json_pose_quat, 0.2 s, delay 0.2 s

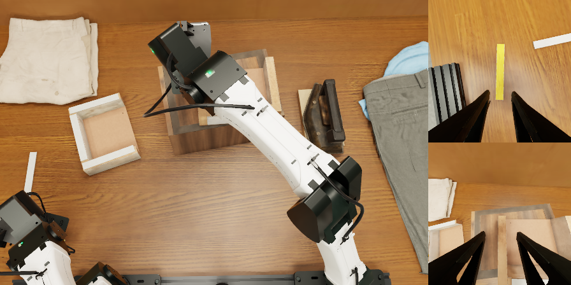R 440 55 242, 64 4 -77, 5 -100 0, 54. L 117 415 58, 10 44 -89, 97 -23 0, 37. Camera 27 23 907, 35 0 -94, -2 -100 -1
{"right": {"position": [0.440, 0.055, 0.242], "rotation": [0.010, -0.940, -0.024, -0.339], "gripper": 0.054}, "left": {"position": [0.117, 0.415, 0.058], "rotation": [0.143, -0.763, -0.604, -0.181], "gripper": 0.037}}

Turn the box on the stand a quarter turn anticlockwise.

{"right": {"position": [0.438, 0.053, 0.236], "rotation": [0.000, -0.942, -0.026, -0.333]}, "left": {"rotation": [0.144, -0.762, -0.605, -0.181], "gripper": 0.036}}
